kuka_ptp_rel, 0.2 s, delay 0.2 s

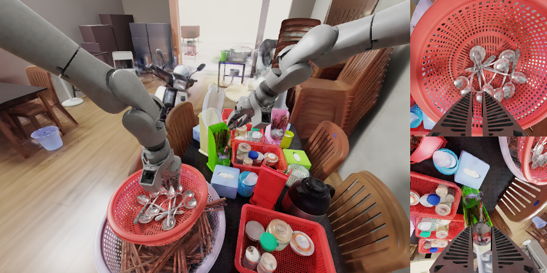R joints 78 -37 -140 -94 -28 26 18, 669 -95 370, 49 31 -82, -22 95 23, 41. L joints -85 31 155 -124 15 -17 -33, 436 148 237, 17 -5 -98, 16 99 -2, 20. Base. Camera 53 25 746, 81 1 -58, 1 -100 1

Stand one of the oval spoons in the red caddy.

R: PTP_REL {A1 -0.57, A2 -0.36, A3 -0.81, A4 -1.06, A5 -5.29, A6 -2.64, A7 -2.29}
R: GRIP(0.0)
L: PTP_REL {A1 1.83, A2 0.82, A3 -0.44, A4 2.26, A5 -2.25, A6 -1.13, A7 -1.01}
L: GRIP(19.4)
